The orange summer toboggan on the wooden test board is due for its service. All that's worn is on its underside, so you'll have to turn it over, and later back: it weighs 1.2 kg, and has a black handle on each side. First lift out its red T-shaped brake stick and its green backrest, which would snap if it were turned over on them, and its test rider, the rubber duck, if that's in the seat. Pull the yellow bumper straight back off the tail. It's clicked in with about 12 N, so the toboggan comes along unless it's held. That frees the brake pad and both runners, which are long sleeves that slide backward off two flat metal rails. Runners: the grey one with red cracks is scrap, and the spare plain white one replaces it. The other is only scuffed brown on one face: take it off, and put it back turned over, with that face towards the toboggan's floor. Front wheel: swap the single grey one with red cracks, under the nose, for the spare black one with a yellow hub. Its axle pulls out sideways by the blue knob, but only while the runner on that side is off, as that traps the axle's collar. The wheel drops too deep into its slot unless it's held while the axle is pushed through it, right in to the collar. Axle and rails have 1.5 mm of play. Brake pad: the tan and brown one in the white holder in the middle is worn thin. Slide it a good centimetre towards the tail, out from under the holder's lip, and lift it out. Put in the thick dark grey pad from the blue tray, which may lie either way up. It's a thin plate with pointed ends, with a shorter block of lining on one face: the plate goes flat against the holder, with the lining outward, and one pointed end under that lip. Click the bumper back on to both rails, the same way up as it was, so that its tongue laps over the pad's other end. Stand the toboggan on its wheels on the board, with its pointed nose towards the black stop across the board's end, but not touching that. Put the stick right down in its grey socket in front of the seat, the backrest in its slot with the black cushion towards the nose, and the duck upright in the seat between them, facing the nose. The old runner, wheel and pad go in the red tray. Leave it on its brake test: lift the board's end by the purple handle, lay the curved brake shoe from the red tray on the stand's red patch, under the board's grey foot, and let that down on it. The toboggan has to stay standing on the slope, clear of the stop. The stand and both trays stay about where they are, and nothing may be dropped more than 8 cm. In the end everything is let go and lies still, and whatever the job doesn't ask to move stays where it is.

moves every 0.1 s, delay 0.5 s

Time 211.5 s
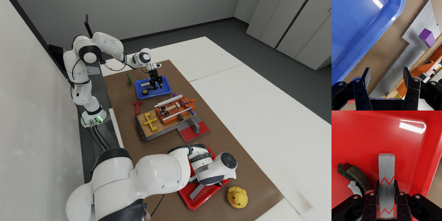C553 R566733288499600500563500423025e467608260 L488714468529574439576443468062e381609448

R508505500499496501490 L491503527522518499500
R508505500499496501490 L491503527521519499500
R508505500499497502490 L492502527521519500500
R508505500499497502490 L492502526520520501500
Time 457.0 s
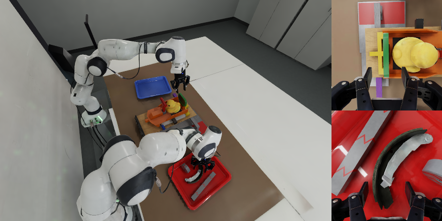C553 R556737302490594467405500530066e470615276 L530674421512597479409502458057e402621435

L491514531
L492514524
L493525520
L495532516
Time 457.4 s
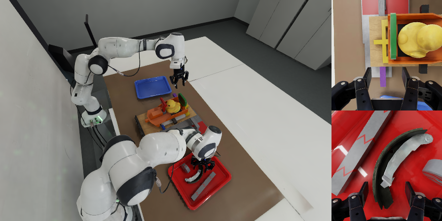C553 R556737302490594467405500530066e470615276 L529674432512597480409503458057e402621438

L496540514
L496531509
L495532510499499500500
L496532510
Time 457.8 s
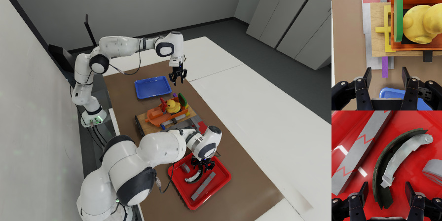C553 R556737302490594467404500530066e470615276 L528677442510598481409501458057e402621441

L496536512
L497531510
L497530509
L499526507
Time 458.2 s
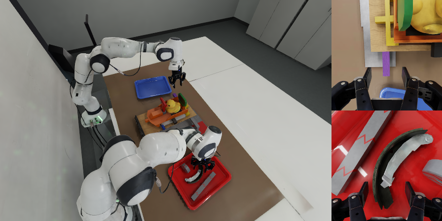C553 R556737302490594467404500530066e470615276 L527688446509598482409501459057e401621442

L501524505
L502521504498499500500
L503518504
L505516503
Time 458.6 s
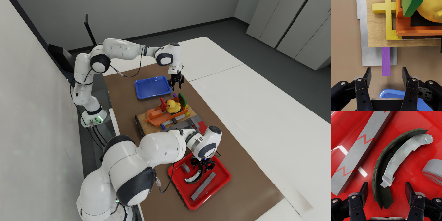C553 R556737302490594467404500530066e470615276 L526699450509598482409501459057e401621443

L507514502
L508514501
L508514500
L508514500
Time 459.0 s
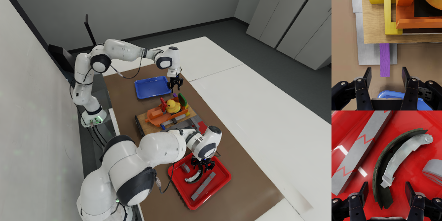C553 R556737302490594467404500530066e470615276 L524706452508598482409500459057e401621443

L508513500
L509510500
L509507500
L509504500
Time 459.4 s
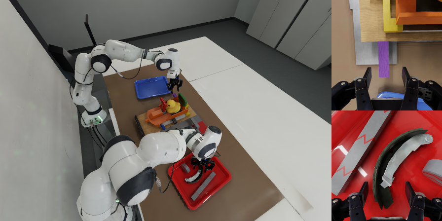C553 R556737302490594467404500530066e470615276 L523709452508598483409500458057e402621444

L509503500
L509503500
L509503500
L509503500
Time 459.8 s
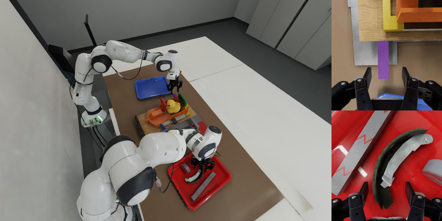C553 R556737302490594467404500530066e470615276 L523712452508598483409500458057e402622444

L508503501
L507503501
L506501500
L505499499
L504498499
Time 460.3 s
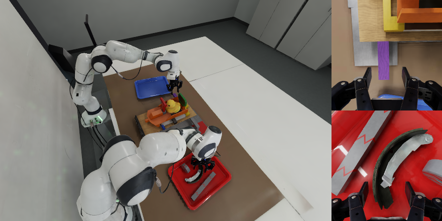C553 R556737302490594467404500530066e470615276 L524712452509598481409500458057e402622444

L503498499
L502498499
hold
hold
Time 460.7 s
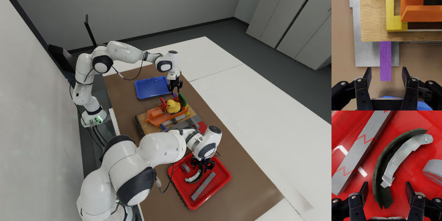C553 R556737302490594467404500530066e470615276 L525713453509598481409500458057e403622444

hold
hold
R500500500500500499460 L500508499
R500500500500500499460 L500515499
